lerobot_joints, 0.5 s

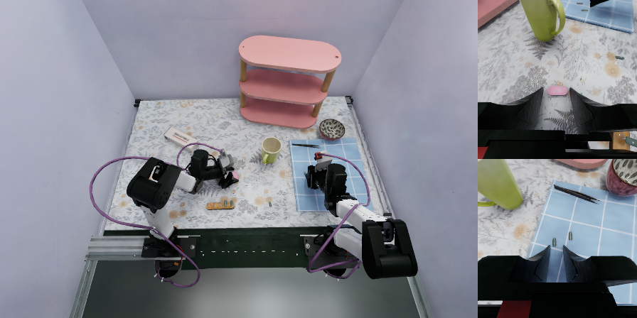R joints 3 63 11 22 -10 -5, 287 -263 39, 84 21 -49, 25 -97 1, 27. L joints -23 103 31 42 44 21, 301 59 19, 30 -88 -36, -94 -33 1, 58. Camera -177 29 949, 51 1 -86, 0 -100 -1
{"right_j1.pos": 3.4, "right_j2.pos": 63.0, "right_j3.pos": 10.8, "right_j4.pos": 22.1, "right_j5.pos": -9.7, "right_j6.pos": -5.5, "right_grip.pos": 29, "left_j1.pos": -23.0, "left_j2.pos": 103.3, "left_j3.pos": 30.9, "left_j4.pos": 42.3, "left_j5.pos": 43.9, "left_j6.pos": 21.2, "left_grip.pos": 64}

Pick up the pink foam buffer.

{"right_j1.pos": 3.3, "right_j2.pos": 69.4, "right_j3.pos": 9.1, "right_j4.pos": 31.9, "right_j5.pos": -11.2, "right_j6.pos": -5.2, "right_grip.pos": 29, "left_j1.pos": -23.0, "left_j2.pos": 103.3, "left_j3.pos": 30.9, "left_j4.pos": 42.3, "left_j5.pos": 43.9, "left_j6.pos": 21.2, "left_grip.pos": 65}
